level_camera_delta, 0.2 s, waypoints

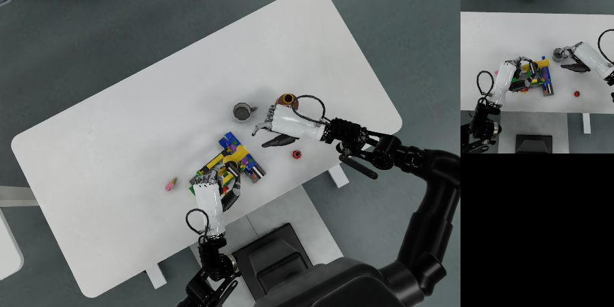R 80 1146 163, -76 25 -60, -63 -47 61, 36, tips -68 130 181, -66 180 195, -65 125 143, -84 131 131, -103 137 120. L 7 1124 76, 66 6 75, -65 -46 61, 41, tips 38 107 195, 41 180 210, 45 124 155, 66 127 146, 87 134 139. Camera 1395, 0 99 11, 100 0 0

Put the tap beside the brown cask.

R478500485500498502505t500500500i500499500 L503499500500501500459t500500500
